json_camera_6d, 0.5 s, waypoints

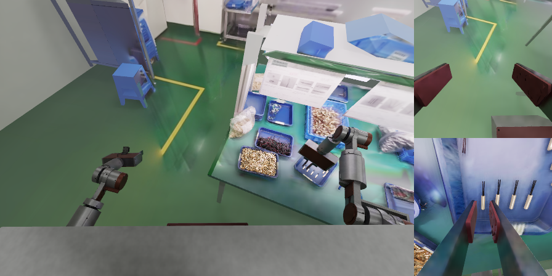R 546 153 942, 0 58 81, 68 60 -43, 16. L -404 83 940, 1 -19 98, 100 -2 -2, 84. Base. Camera 886, 0 -59 -81
{"right": {"position": [0.546, 0.153, 0.942], "rotation": [0.736, -0.548, 0.398, 0.677, 0.599, -0.427], "gripper": 0.016}, "left": {"position": [-0.404, 0.083, 0.940], "rotation": [-0.023, -0.982, -0.190, 1.000, -0.020, -0.016], "gripper": 0.084}, "base": [0.000, 0.000, 0.000]}

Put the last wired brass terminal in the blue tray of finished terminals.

{"right": {"position": [0.548, 0.111, 0.870], "rotation": [0.735, -0.547, 0.401, 0.678, 0.599, -0.427], "gripper": 0.015}, "left": {"position": [-0.404, 0.083, 0.940], "rotation": [-0.022, -0.982, -0.189, 1.000, -0.019, -0.016], "gripper": 0.084}, "base": [0.000, 0.000, 0.001]}
